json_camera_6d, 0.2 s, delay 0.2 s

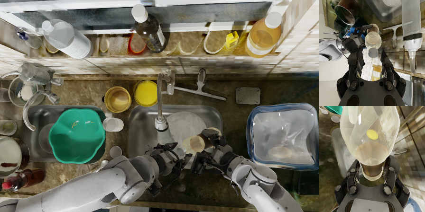R 149 118 1046, -59 -46 66, 25 -89 -39, 72. L 66 143 931, 63 -15 76, -64 -67 39, 46. Camera 1290, -16 -9 -98
{"right": {"position": [0.149, 0.118, 1.046], "rotation": [-0.764, 0.064, -0.642, 0.253, -0.886, -0.388], "gripper": 0.072}, "left": {"position": [0.066, 0.143, 0.931], "rotation": [-0.451, 0.729, 0.515, -0.636, -0.667, 0.387], "gripper": 0.046}}

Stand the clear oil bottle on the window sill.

{"right": {"position": [0.149, 0.118, 1.046], "rotation": [-0.764, 0.063, -0.642, 0.253, -0.887, -0.388], "gripper": 0.032}, "left": {"position": [0.065, 0.142, 0.930], "rotation": [0.114, 0.988, 0.103, -0.769, 0.022, 0.639], "gripper": 0.048}}
